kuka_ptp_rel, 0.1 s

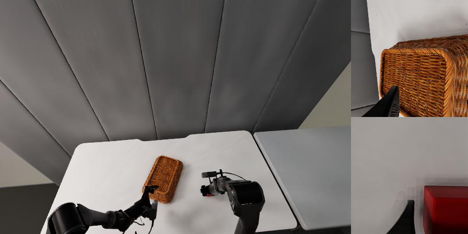R joints 2 107 -36 -3 12 2, 294 -283 23, 25 2 -97, 4 -100 -1, 74. L joints -50 97 -24 -12 -39 82, 252 31 114, 59 -58 -57, -60 16 -78, 99. Camera -62 -65 1009, 70 -4 -71, -6 -100 -1

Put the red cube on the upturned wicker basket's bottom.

R: GRIP(31.6)
L: PTP_REL {A1 0.74, A2 -2.28, A3 1.63, A4 -0.89, A5 0.10, A6 0.17}
L: GRIP(99.6)
